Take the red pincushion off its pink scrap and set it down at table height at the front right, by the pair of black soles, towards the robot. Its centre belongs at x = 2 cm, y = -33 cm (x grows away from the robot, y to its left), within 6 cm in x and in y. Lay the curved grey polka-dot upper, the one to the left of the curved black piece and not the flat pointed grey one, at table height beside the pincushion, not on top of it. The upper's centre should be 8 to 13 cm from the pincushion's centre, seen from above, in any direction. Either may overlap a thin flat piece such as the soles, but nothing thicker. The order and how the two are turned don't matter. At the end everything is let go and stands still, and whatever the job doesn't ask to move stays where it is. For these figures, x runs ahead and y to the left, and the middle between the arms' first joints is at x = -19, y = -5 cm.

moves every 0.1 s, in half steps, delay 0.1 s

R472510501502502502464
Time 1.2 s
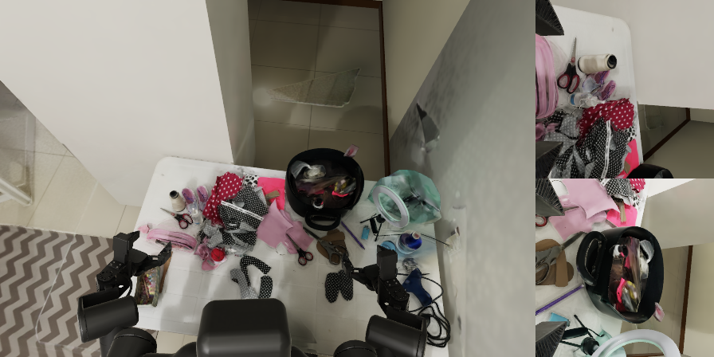C562 R573758327483558579598501521108e560744203 L410757337527557577594501467108e408747217

R444520502507502505464
R422526500507502509468
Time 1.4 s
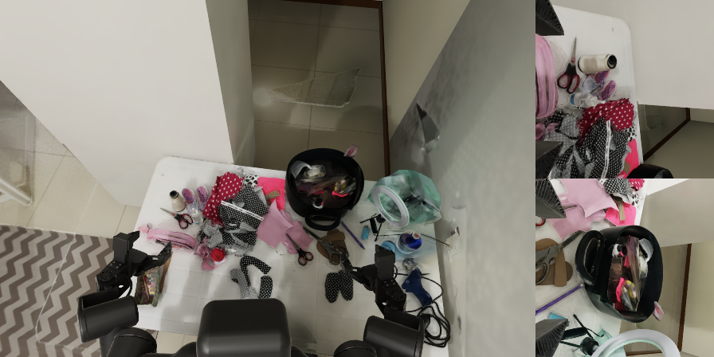C562 R570759327484557581598501520097e558744202 L410757337527557577594501467108e408747217

R423528498505504510483e466486459
R422526500503504510500e480484464
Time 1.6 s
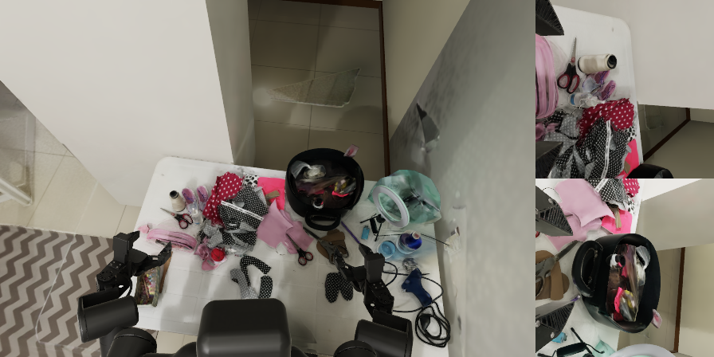C562 R563761328483554583598503518074e552743198 L410757337527557577594501467108e408747217

R425528495501502508500
R421526498501504510500
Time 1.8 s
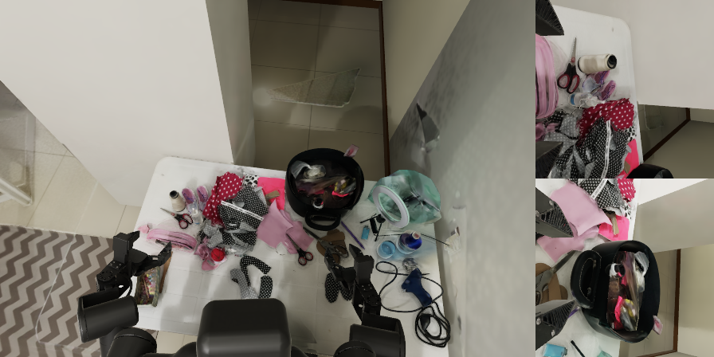C562 R556764328483552584599505516072e550742195 L410757337527557577594501467108e408747217

R423528498499506510500
R421528498497506510500e491492487
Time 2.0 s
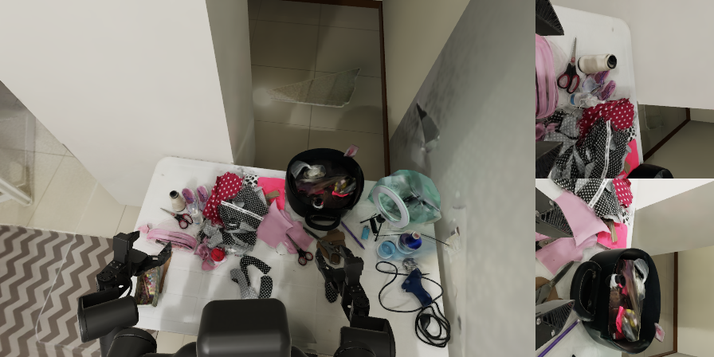C562 R549766328484551584599508514072e546741193 L410757337527557577594501467108e408747217

R422528500497506510500e501494490
R423528498495504511500
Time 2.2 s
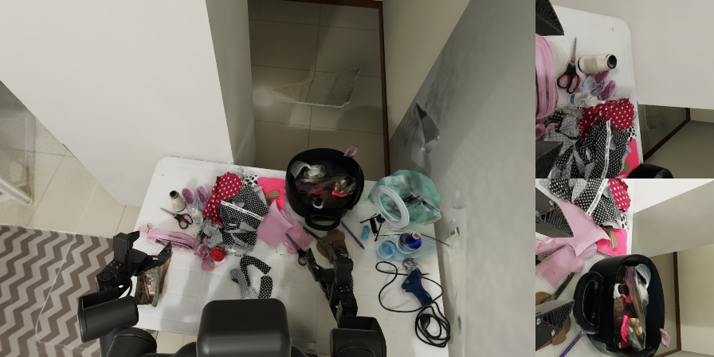C562 R542768328485551584599511511072e544741192 L410757337527557577594501467108e408747217

R421528498493506513500
R424524499493508513500
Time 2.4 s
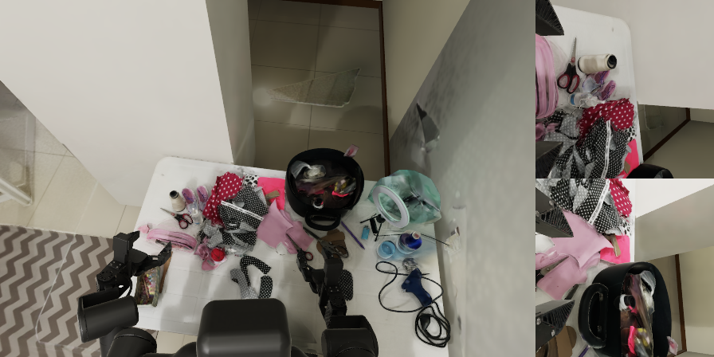C562 R535771328485552584599515508072e543740192 L410757337527557577594501467108e408747217

R422524502493508513500e497506510
R422522502493508513500
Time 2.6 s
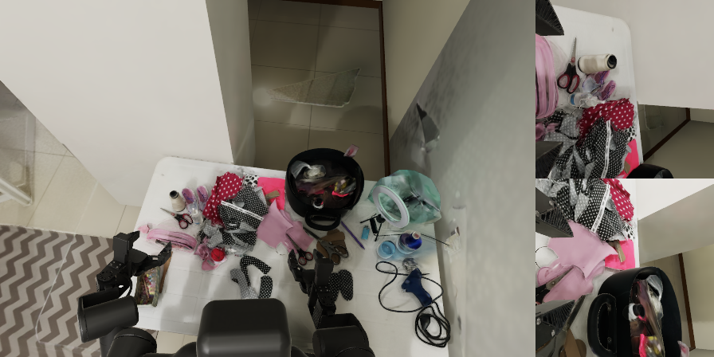C562 R528774328486554583598519504072e541741192 L410757337527557577594501467108e408747217

R422522502491506511500
R422522502489508511500e499516528
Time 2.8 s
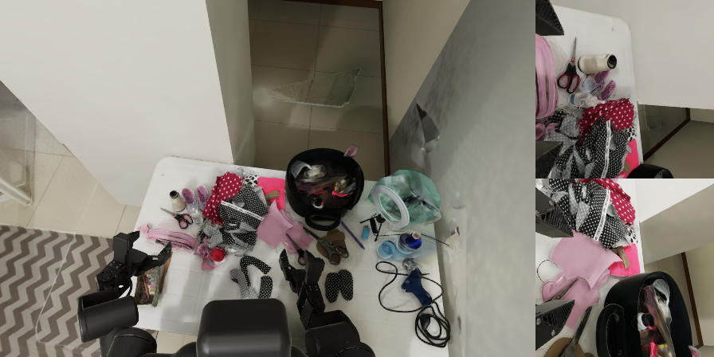C562 R521776328487556582597523500072e541742194 L410757337527557577594501467108e408747217

R422520502489508511500
R424520501489508511500
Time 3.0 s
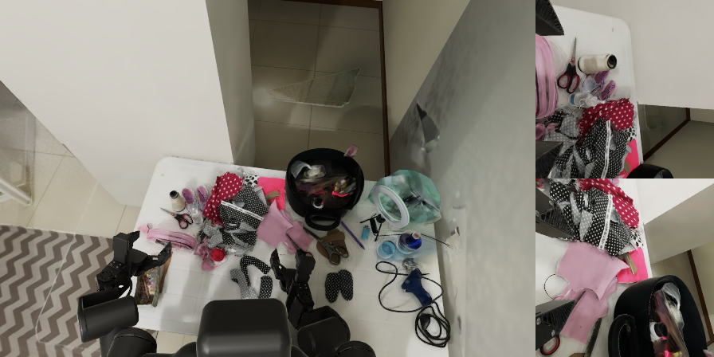C562 R513778328488559580596526495072e540743197 L410757337527557577594501467108e408747217

R422520502487508513500e500520540
R422520504485508514500e505522550
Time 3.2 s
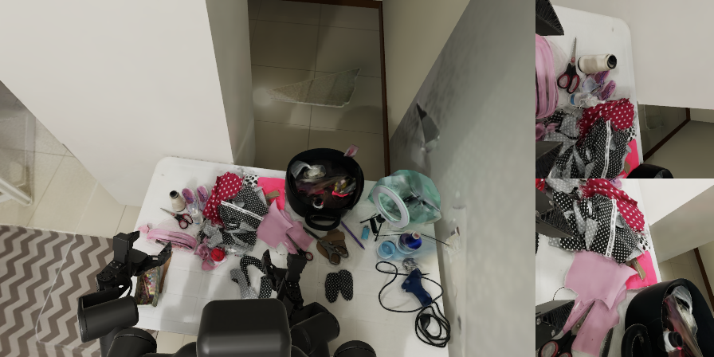C562 R506781328488562577595530491072e539745200 L410757337527557577594501467108e408747217

R426520503485508510500
R426518503485506510500
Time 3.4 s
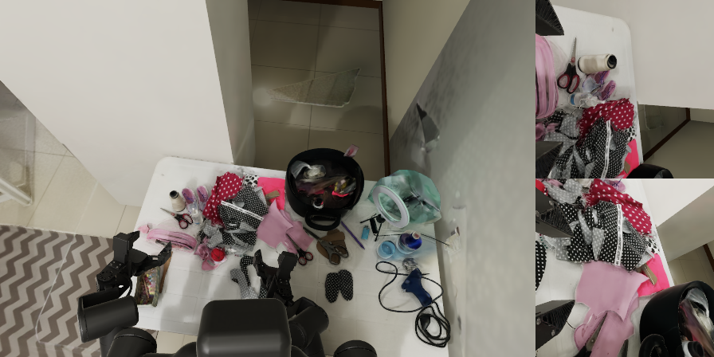C562 R499783328488566574593533485072e539747205 L410757337527557577594501467108e408747217

R422518502485506512500e500520560
R424518503483506510500e505520570
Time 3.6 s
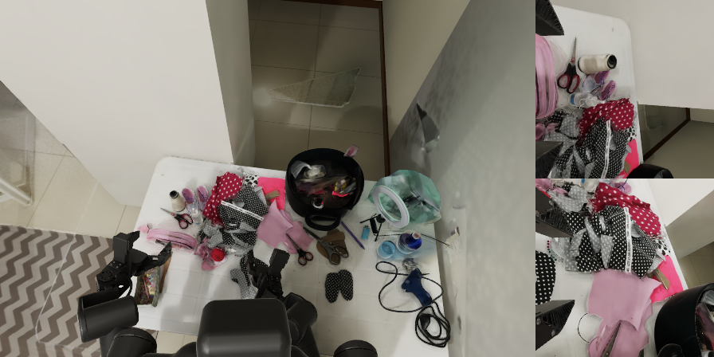C562 R492785327488570570591536480072e538749210 L410757337527557577594501467108e408747217

R424520501483504508500
R424516503483504508500
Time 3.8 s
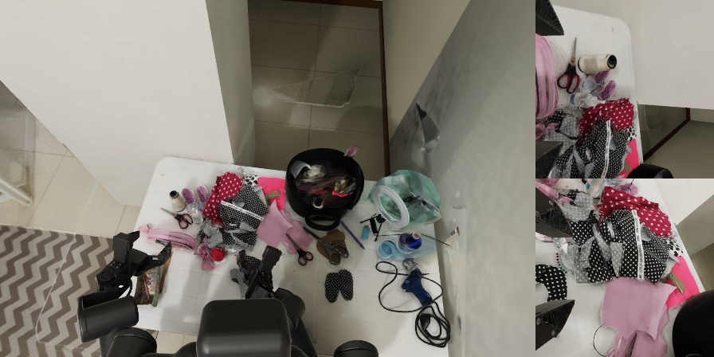C562 R485788327487574566589537475072e538751217 L410757337527557577594501467108e408747217

R424516499481504508500e498510585
R424514501480500504500e503508596
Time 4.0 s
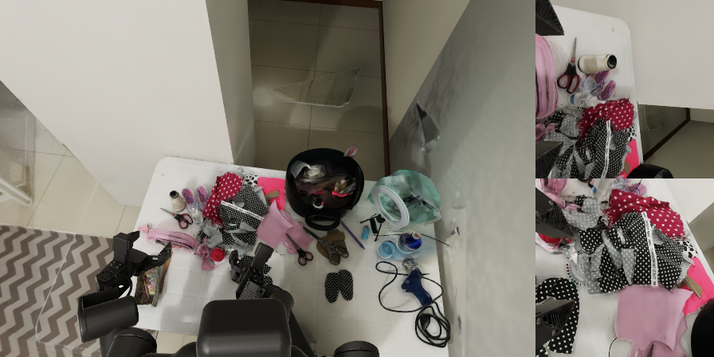C562 R479789327487577562588538472072e537752221 L410757337527557577594501467108e408747217

R426516503480498502500
R456506506490498501500
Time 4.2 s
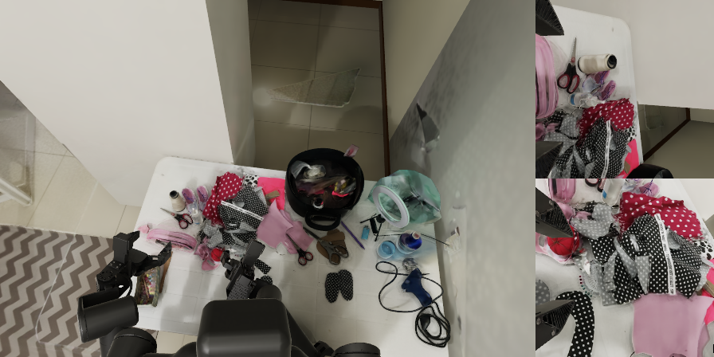C562 R470792326485583554587537467072e537753232 L410757337527557577594501467108e408747217

R460504506492496501500
R458510498488496499500e503492568
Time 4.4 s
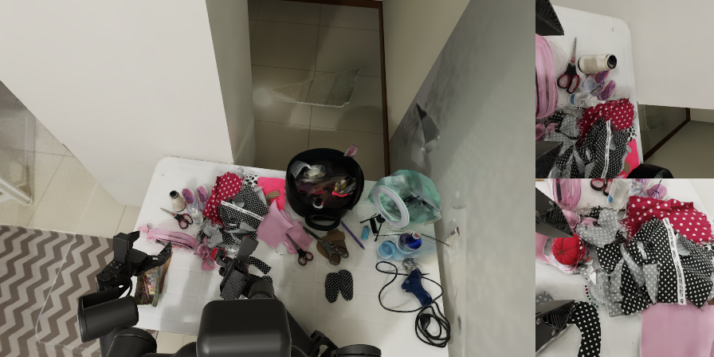C562 R466793327484585551587536466072e536752239 L410757337527557577594501467108e408747217

R456508500488494499500e503490574
R474502505496496498500
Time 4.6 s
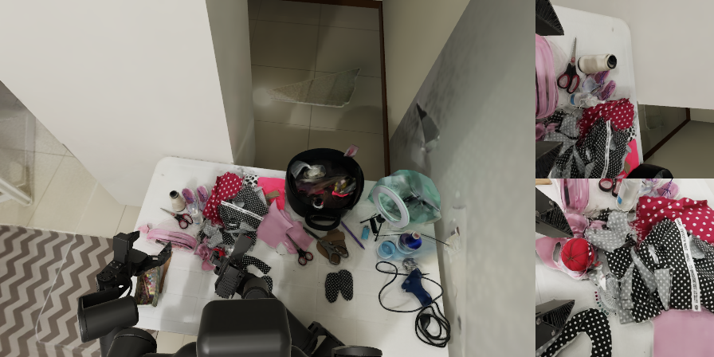C562 R461794326483587546587535465072e536752244 L410757337527557577594501467108e408747217

R482504504498496498500
R480506498494496499500e500490540
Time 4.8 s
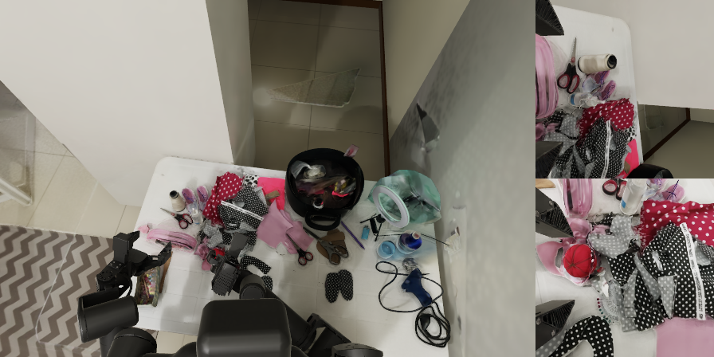C562 R459794326483588544588534466072e536751249 L410757337527557577594501467108e408747217

R476504498494496499500e501488548
R484502506498496496500
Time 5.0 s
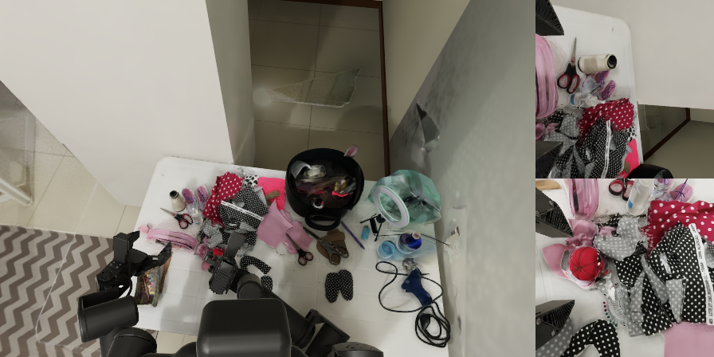C562 R456795326482589542588534466072e536750252 L410757337527557577594501467108e408747217

R488504501496496496500
R486502499
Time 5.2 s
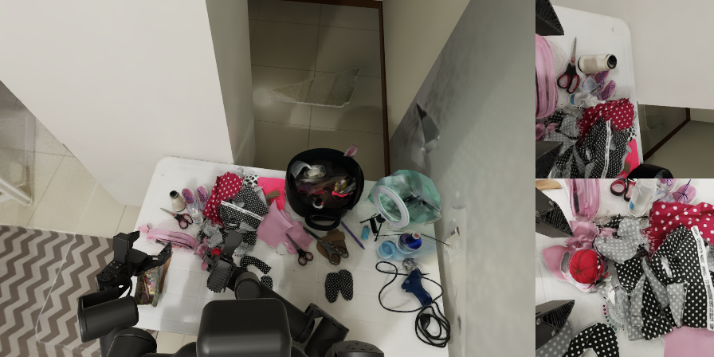C562 R455795326483590540589532467072e536749255 L410757337527557577594501467108e408747217

R484500500498496498500e506488538
R484502500496496498500e508486541
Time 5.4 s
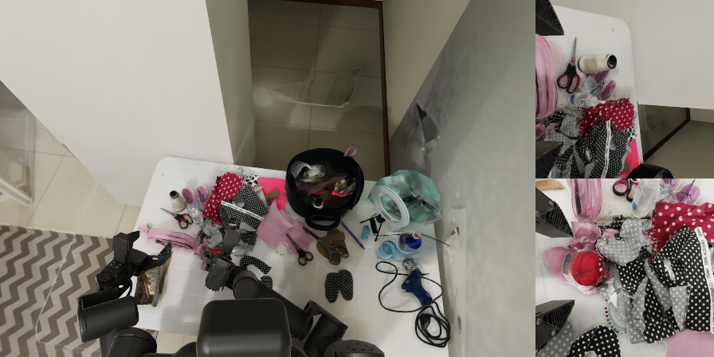C562 R453795326482591539589531467072e536748258 L410757337527557577594501467108e408747217

R492502505
hold
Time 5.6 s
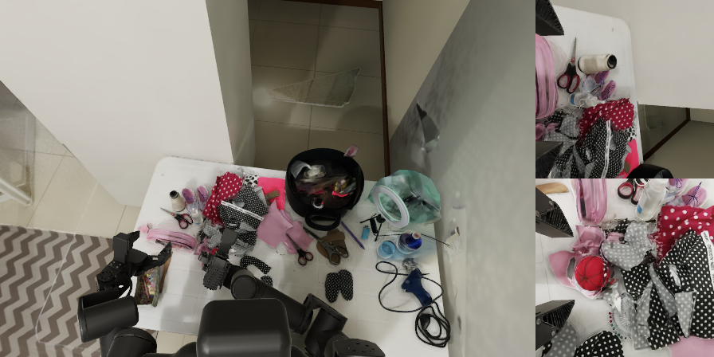C562 R452795326482591537590531468072e536747261 L410757337527557577594501467108e408747217

hold
hold
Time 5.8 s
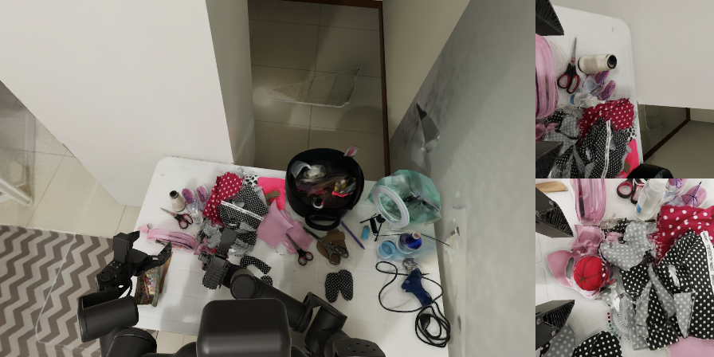C562 R452796326483591537590530468072e536747262 L410757337527557577594501467108e408747217

hold
R497520506
R493538513
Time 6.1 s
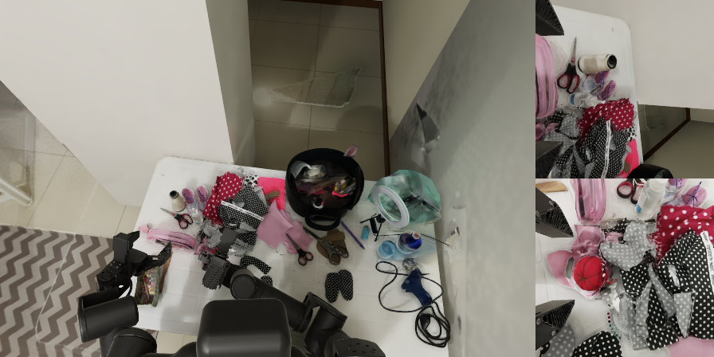C562 R452796326483591537590530468072e536747262 L410757337527557577594501467108e408747217

R497530508
R497524510e509488527
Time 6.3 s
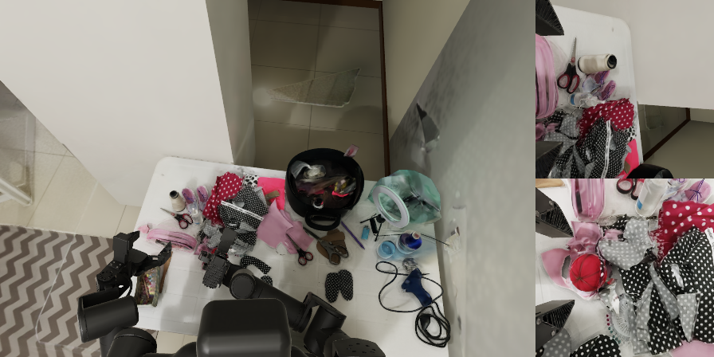C562 R451800327483591537590530468072e536747262 L410757337527557577594501467108e408747217

R493522513e511486533
R502524516
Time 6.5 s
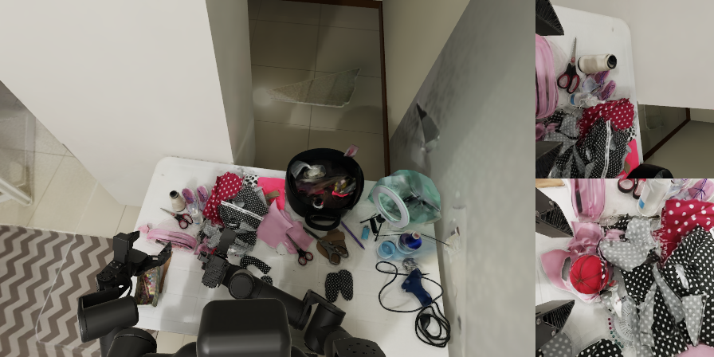C562 R450802328482591537589531468072e536746264 L410757337527557577594501467108e408747217

R499520512
R498512504
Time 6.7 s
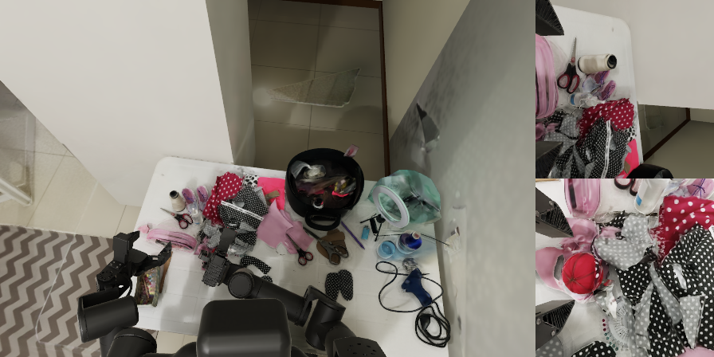C562 R450805329483591537590530468072e536745266 L410757337527557577594501467108e408747217

R496508504e508490521
R496510504e511488525
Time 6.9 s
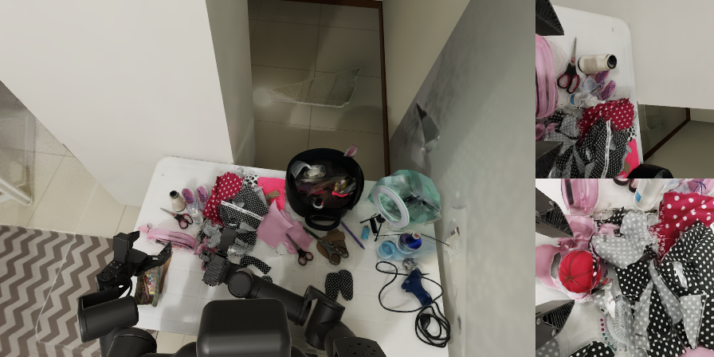C562 R450806330483591537590530468072e536744267 L410757337527557577594501467108e408747217

R503512512
R501514508
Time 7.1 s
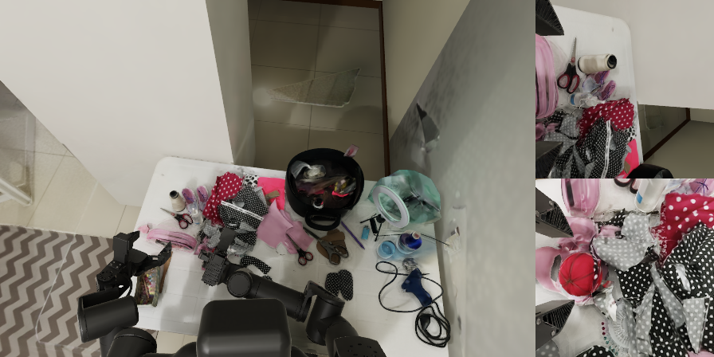C562 R450807330483591537590530468072e537743269 L410757337527557577594501467108e408747217

R499512506
R496508504e506490518
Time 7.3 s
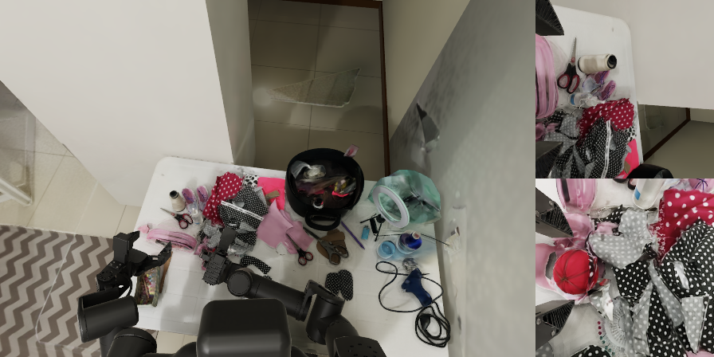C562 R450808331483591537590530468072e536743270 L410757337527557577594501467108e408747217

R498502502e508492515
R502500504
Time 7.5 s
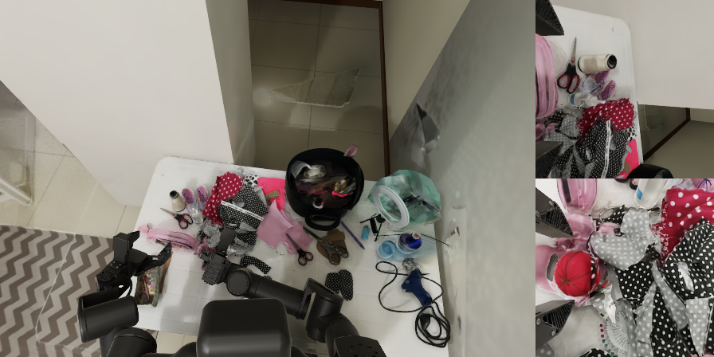C562 R449809331482591537590530468072e536742271 L410757337527557577594501467108e408747217

hold
hold
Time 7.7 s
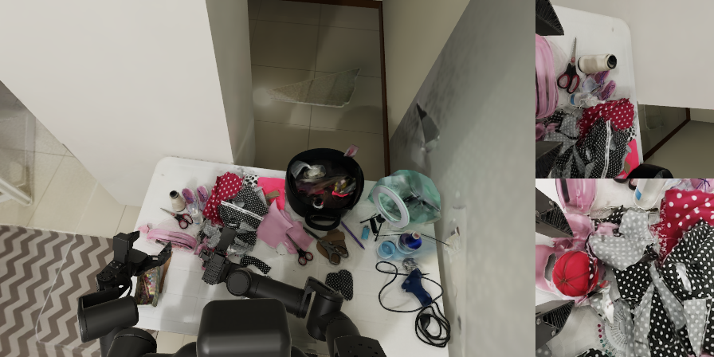C562 R449809331483591537590530468072e537742272 L410757337527557577594501467108e408747217

hold
R500500500500498502460
R500500500500498502460
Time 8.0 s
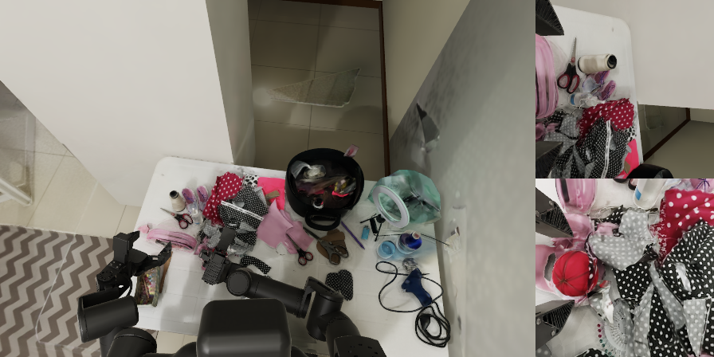C562 R449809331483591537590530468068e537742272 L410757337527557577594501467108e408747217

R500500500500500500467
R498498500500500500486
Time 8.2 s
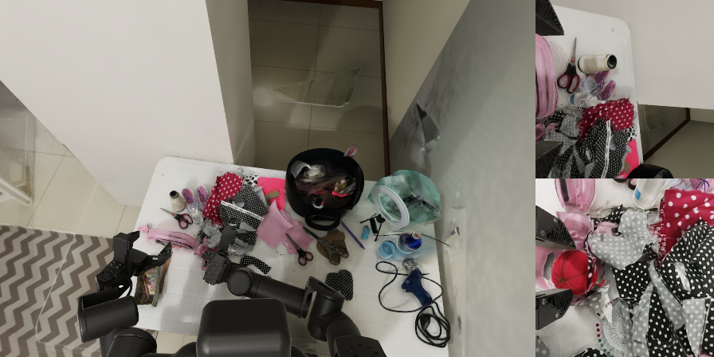C562 R450809331482591537590530469043e537742272 L410757337527557577594501467108e408747217

R500500500500500500492
R500500500500500500492
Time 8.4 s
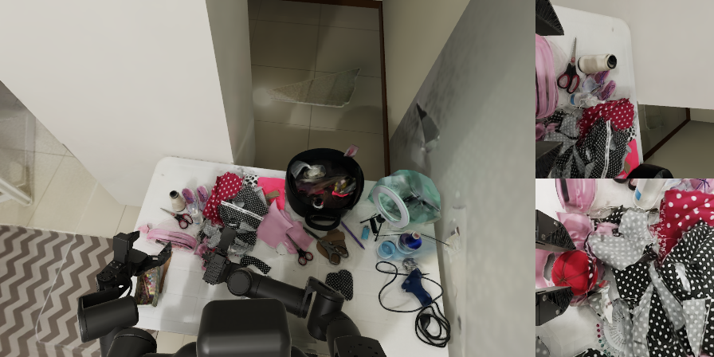C562 R450809331482591537590531469040e537742272 L410757337527557577594501467108e408747217

R500500500500500500492
R498492496
R497482490
R492464483
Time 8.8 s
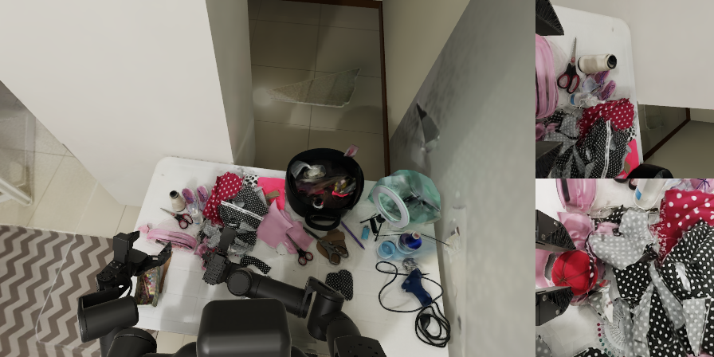C562 R450808331482591537590530468040e537742272 L410757337527557577594501467108e408747217

R492452477
R489444473e510492515
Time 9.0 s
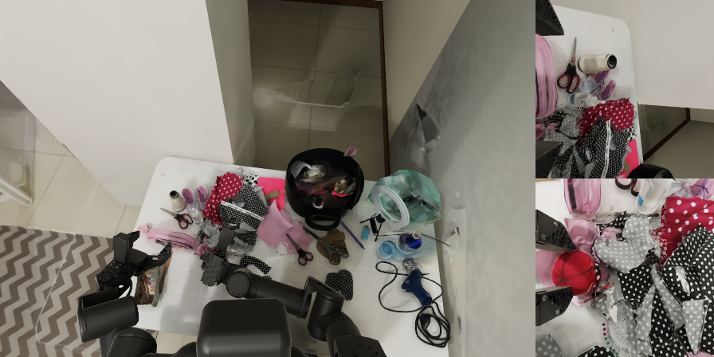C562 R449804329483591537590530468040e537742272 L410757337527557577594501467108e408747217

R489440471e508488519
R492460485
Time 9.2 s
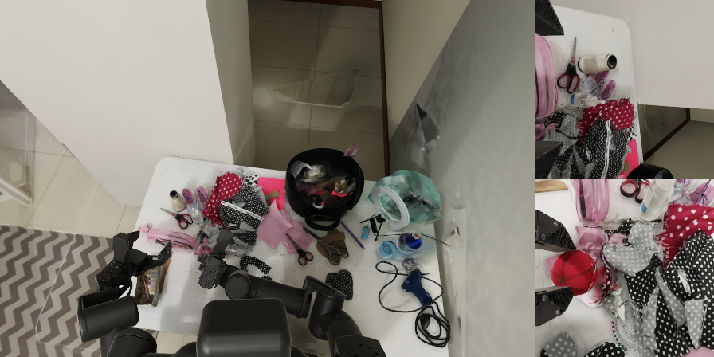C562 R448799326483591537590530468040e538741273 L410757337527557577594501467108e408747217

R495484494
hold
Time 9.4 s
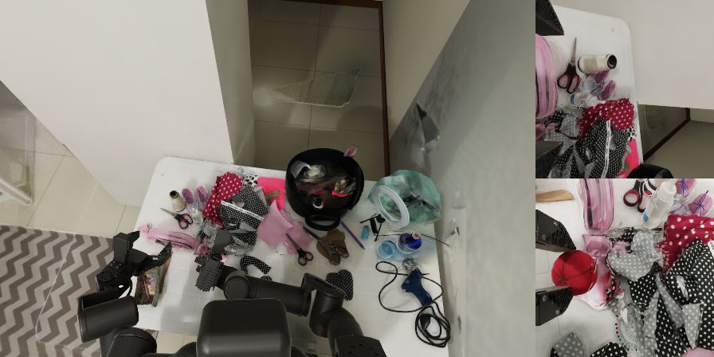C562 R447795325482591537590531469040e538741274 L410757337527557577594501467108e408747217

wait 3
R527498491500496500490
R552494481500490500490
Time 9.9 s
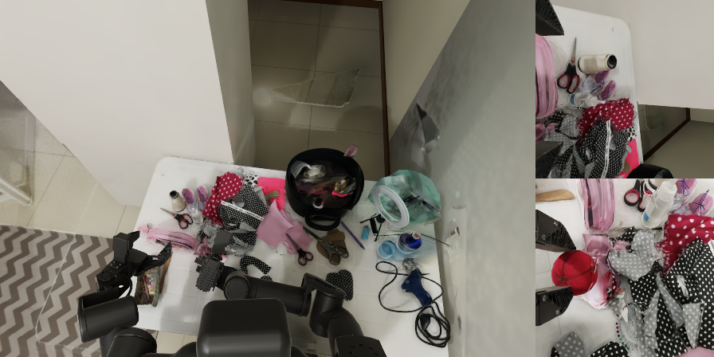C562 R448795324482591537590531469040e540741274 L410757337527557577594501467108e408747217

R568496475500490500490
R568494473500490500490
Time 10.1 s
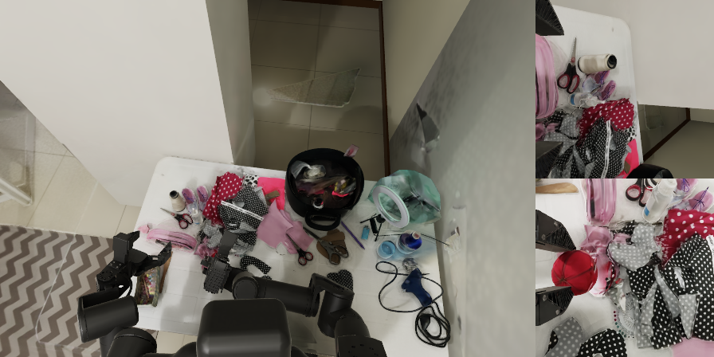C562 R454794322481591537591531472040e546741274 L410757337527557577594501467108e408747217

R566494473498490500490e578488496
R566494475500490500490e578482496
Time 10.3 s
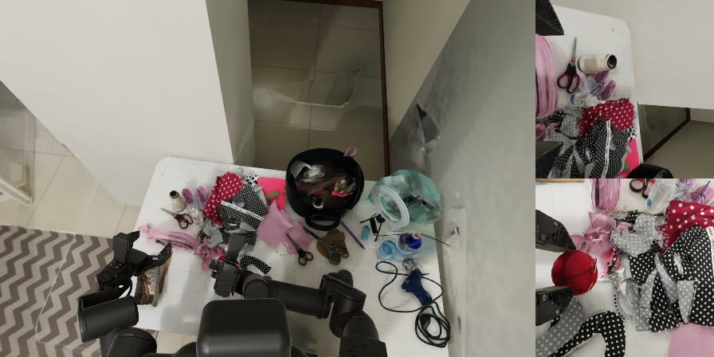C562 R460794319479591535592530475040e554740272 L410757337527557577594501467108e408747217

R566494477502490500490
R566496473500490500490
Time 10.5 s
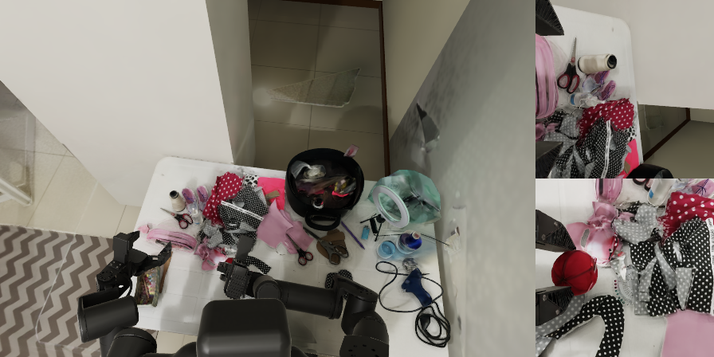C562 R467793317478591535593531478040e562739272 L410757337527557577594501467108e408747217

R564496474500490500490
R564496474500492500490
